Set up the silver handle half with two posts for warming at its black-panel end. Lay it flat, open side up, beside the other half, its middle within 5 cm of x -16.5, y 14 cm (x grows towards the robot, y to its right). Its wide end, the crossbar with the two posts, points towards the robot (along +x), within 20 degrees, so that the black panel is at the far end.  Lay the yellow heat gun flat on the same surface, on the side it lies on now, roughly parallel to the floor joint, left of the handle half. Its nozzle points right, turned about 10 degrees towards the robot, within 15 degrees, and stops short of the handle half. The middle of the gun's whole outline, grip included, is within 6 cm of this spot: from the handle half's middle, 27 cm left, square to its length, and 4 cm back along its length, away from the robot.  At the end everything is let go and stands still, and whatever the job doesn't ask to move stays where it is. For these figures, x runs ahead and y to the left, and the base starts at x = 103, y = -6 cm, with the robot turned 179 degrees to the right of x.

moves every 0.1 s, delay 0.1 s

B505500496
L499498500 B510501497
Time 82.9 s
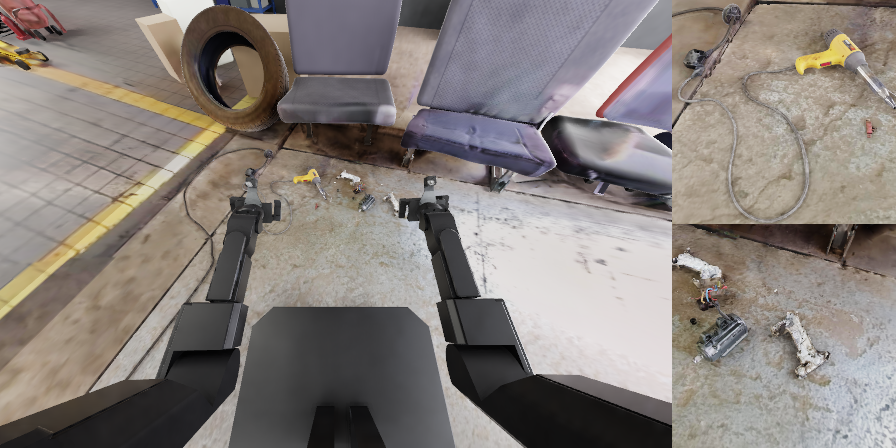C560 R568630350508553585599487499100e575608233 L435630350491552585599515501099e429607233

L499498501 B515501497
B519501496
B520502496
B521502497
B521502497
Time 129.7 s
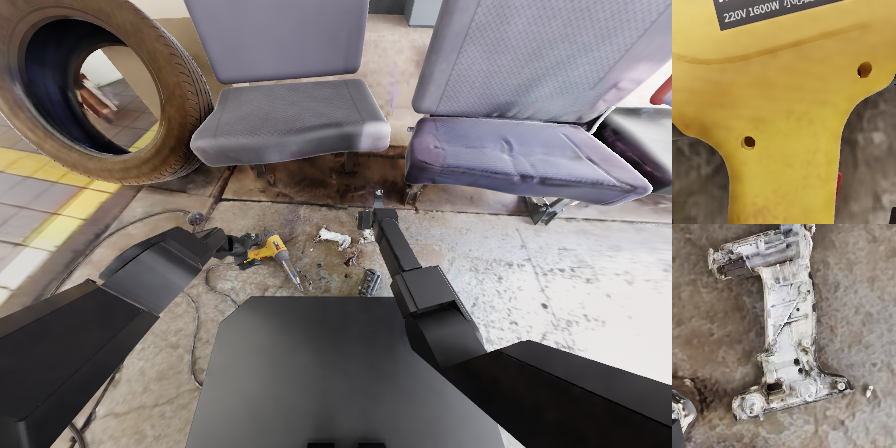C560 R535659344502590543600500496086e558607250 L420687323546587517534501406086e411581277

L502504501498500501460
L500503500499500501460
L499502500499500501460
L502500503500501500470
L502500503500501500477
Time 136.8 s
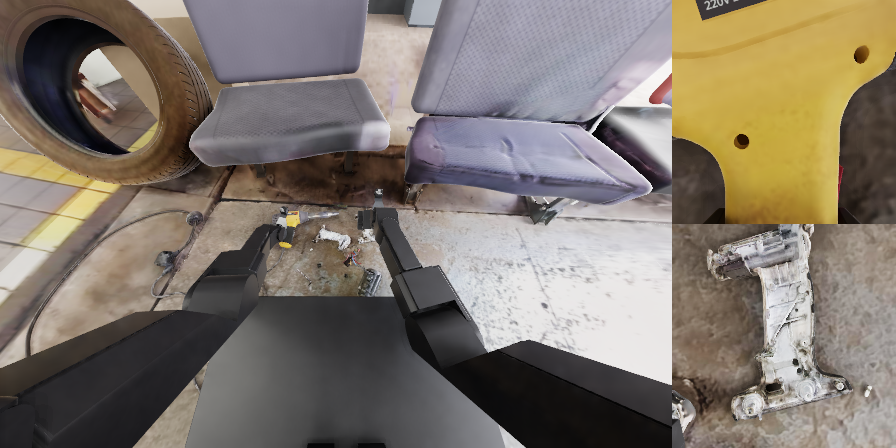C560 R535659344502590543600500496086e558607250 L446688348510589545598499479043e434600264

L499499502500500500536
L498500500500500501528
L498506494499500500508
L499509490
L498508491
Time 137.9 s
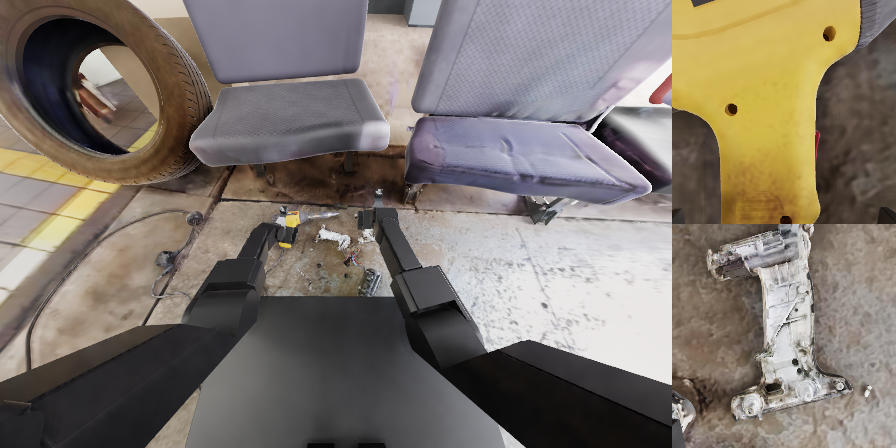C560 R535659344502590543600500496086e558607250 L446680344510590542597500478076e434604254

L495450494505498499500
L494455493505498499500
L495461494505499499500
L496470496503499499500
L496478496502499499500
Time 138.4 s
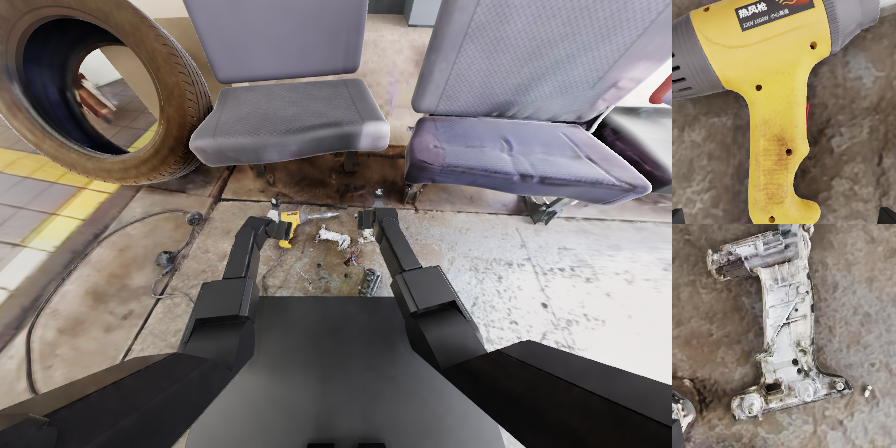C560 R535659344502590543600500496086e558607250 L445662339510589544598500478076e434607241

L496488498
L497496498
L497501497
L497501497
L497501498
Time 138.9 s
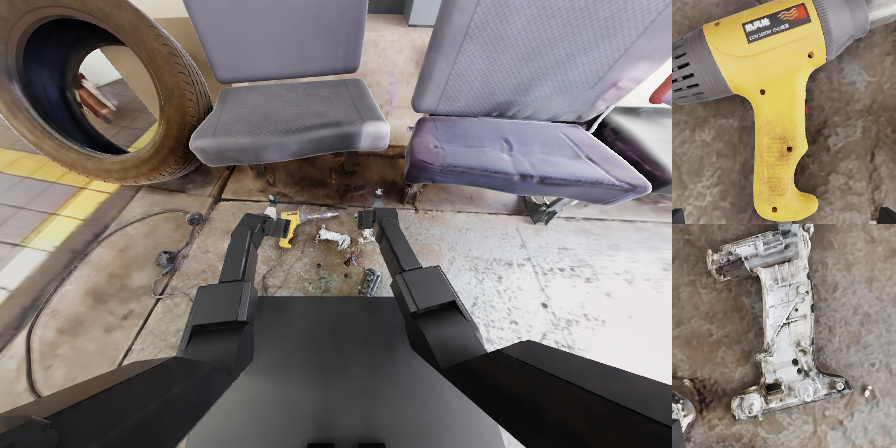C560 R535659344502590543600500496086e558607250 L445659339510589545598501478076e434608240

L498501499
hold
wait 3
R500509503
R501517507
R502525508
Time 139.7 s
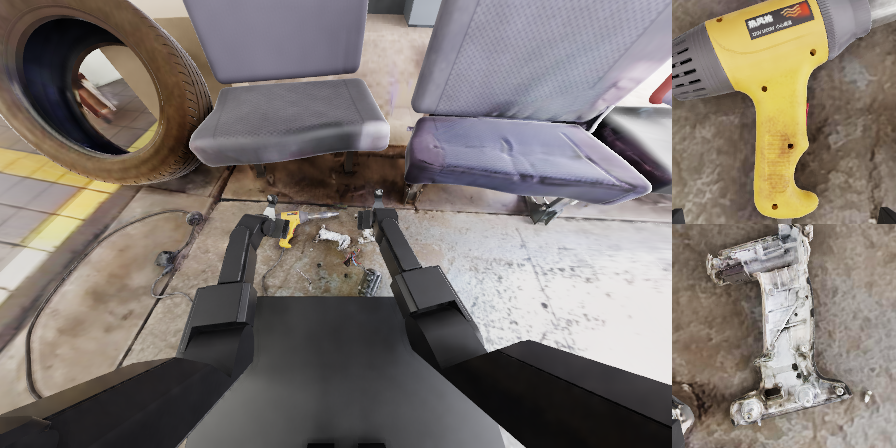C560 R535661344502590544600500496086e558607250 L444659339510588546598500479076e434608239

R502524512
R501522513
R498523511
R497525509e499490525
R497525509e499489528
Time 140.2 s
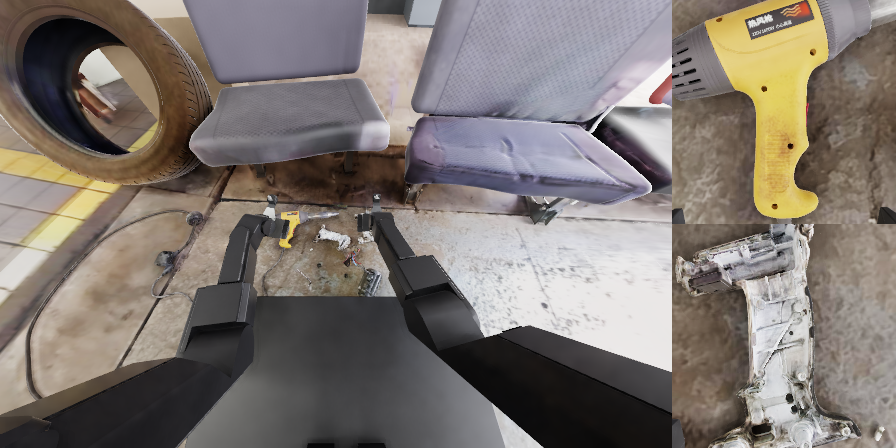C560 R536672349502590544600500496086e557604258 L444659339510588546598500479076e434608239

R501524509
R502524507
R500517502
R496514499
R495513501
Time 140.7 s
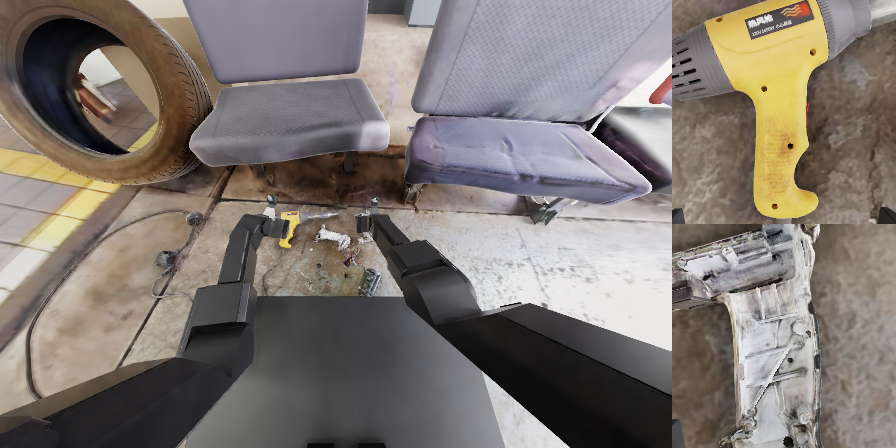C560 R537682352502590544600499497086e557598269 L444659339510588546598500479076e434608239

R497512501
R497509501
R497508501
R496509500
R496505501
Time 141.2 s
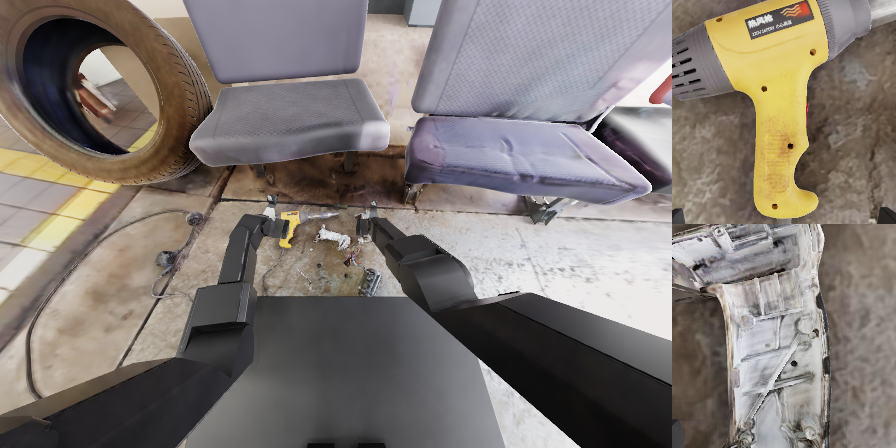C560 R537687353502590544600499497086e555595274 L444659339510588546598500479076e434608239

R496504501
R496505501
R496505501
R496504501
R496502500499501501460
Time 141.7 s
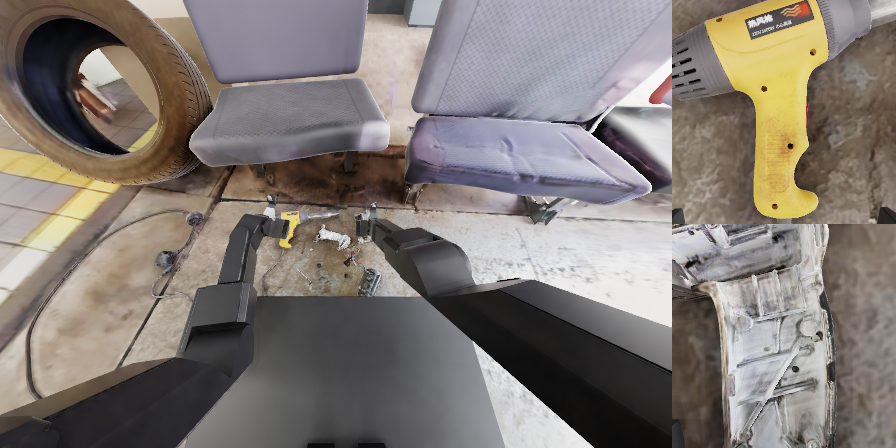C560 R537688353502590544600499497086e554591280 L444659339510588546598500479076e434608239

R496502497498501501460
R496501499499501501460
R496501499500501501478
R496501499500500501481
R496501499500500501481
